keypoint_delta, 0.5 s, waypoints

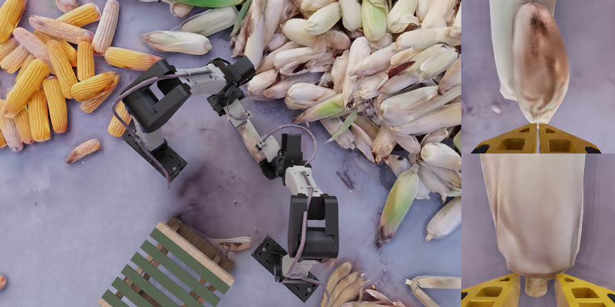R 109 1147 87, -30 94 17, 83 17 53, 24. L -17 1105 261, 11 98 -16, -83 0 -56, 0. Camera 1186, -1 99 10, 100 1 0

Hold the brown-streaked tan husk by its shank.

R498504503507499509467493485 L498507501498499498498499498
